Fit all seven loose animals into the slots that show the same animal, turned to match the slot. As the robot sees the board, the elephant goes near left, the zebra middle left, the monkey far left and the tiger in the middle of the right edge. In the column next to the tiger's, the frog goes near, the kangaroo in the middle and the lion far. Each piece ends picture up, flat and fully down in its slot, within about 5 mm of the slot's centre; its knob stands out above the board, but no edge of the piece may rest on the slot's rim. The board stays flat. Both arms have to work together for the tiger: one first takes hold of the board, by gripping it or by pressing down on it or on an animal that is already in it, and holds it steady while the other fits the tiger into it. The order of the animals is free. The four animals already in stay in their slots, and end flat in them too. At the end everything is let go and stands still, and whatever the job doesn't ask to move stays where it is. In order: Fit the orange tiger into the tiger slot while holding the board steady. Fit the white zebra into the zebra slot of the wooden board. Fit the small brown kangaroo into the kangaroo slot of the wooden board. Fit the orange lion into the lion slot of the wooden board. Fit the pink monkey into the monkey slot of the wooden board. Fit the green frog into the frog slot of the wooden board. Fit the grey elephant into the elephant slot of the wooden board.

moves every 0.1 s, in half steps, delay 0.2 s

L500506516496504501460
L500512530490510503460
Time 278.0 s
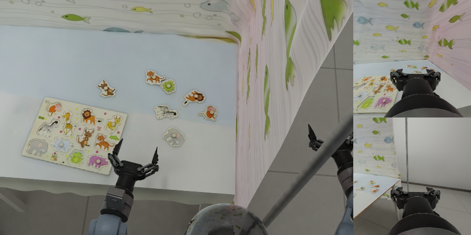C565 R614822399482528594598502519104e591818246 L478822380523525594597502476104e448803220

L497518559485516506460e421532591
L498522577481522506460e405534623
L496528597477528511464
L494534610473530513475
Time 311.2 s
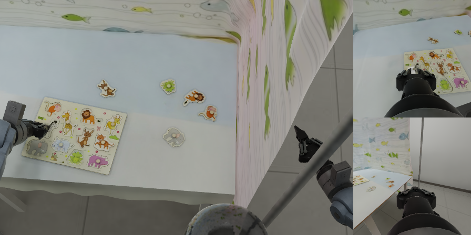C565 R592826395466532589594502535000e659752264 L397849403515587546594501467027e384750284

L591486567502516498500e520530564
L594492571500516500500
L587492570500516500500
L584490572502516500500
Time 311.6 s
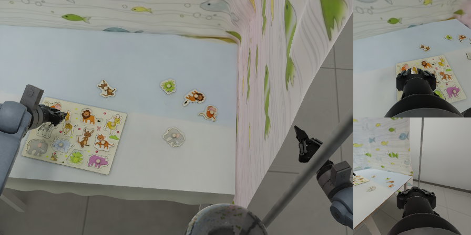C565 R592826395466532589594502535000e659752264 L413846413521587545590500457027e387754293

L583496570502514502500
L572498561500512502500
L561498555500512500500
L533508540500506500500
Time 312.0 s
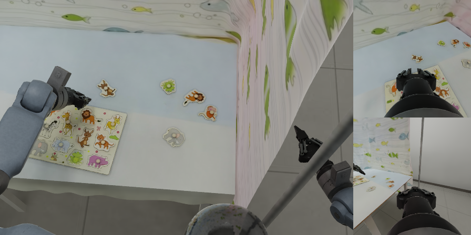C565 R592826395466532589594502535000e659752264 L432845427526587542585500447027e393756309

L518518528
L503514512
L499506504e501490508
L494500501e499486504
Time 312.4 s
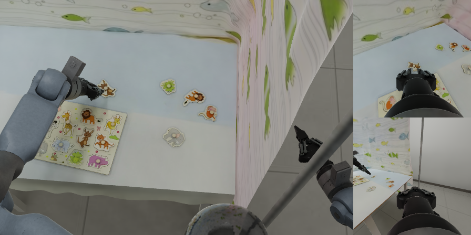C565 R592826395466532589594502535000e659752264 L440847434528587541583500444027e399757318

L494498501
L494496501
hold
hold
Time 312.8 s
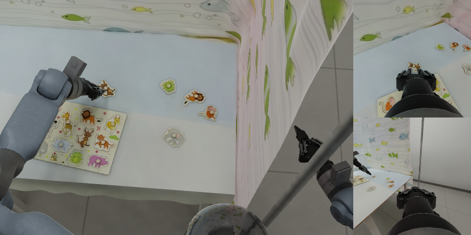C565 R592826395466532589594502535000e659752264 L440848435528587541583500444027e399756319

hold
hold
L507512509
L515526520
L517532522
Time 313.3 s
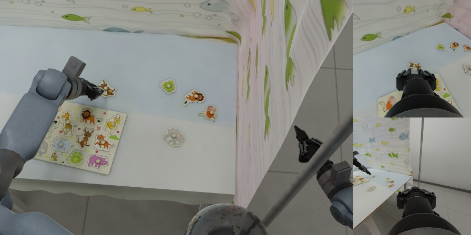C565 R592826395466532589594502535000e659752264 L440848435528587541583500444027e399756319

L510532519
L502522512e513492521
L503514506e508484517
L497504504
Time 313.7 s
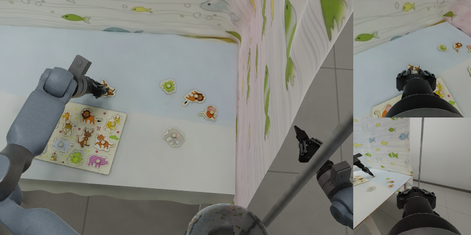C565 R592826395466532589594502535000e659752264 L443853439528587541583500444027e403758323

L499500504
L500500502500500500474
L502500502500500500474
L502500502500502500483
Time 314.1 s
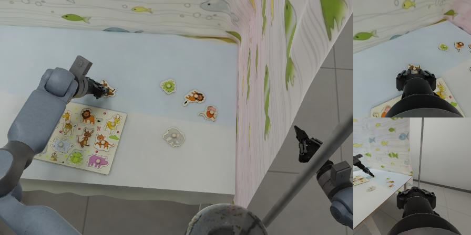C565 R592826395466532589594502535000e659752264 L443854439528587541583500444022e404757325

L502500502500502500490
L500500502500500500490
L500500500500500500490
hold
